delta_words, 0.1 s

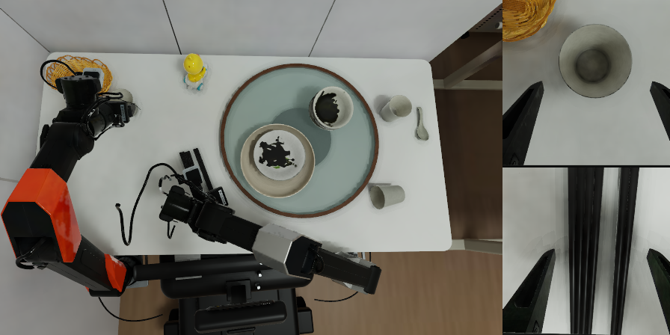R -87 819 61, -15 92 35, 93 1 37, 71. L -320 754 293, -1 81 59, 100 1 0, 86. Camera 853, 5 98 17, 100 -5 0

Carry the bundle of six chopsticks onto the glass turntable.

R right 0 open 1 L right 1 down 6 away 3 tipnear 1 open 1
